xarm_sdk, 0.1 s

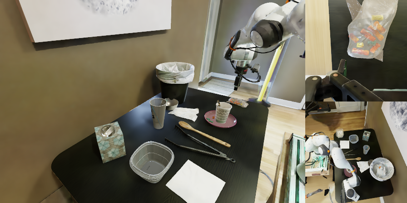R 426 -576 120, -1 0 -100, -8 100 0, 87. Camera 208 586 566, 60 -65 -47, -75 -67 -3
arm.set_servo_cartesian([425.8, -576.3, 119.7, -179.9, -0.4, -175.5])
arm.set_gripper_position(844)

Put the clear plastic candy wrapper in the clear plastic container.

arm.set_servo_cartesian([433.1, -576.4, 113.1, -180.2, -0.2, -175.8])
arm.set_gripper_position(728)
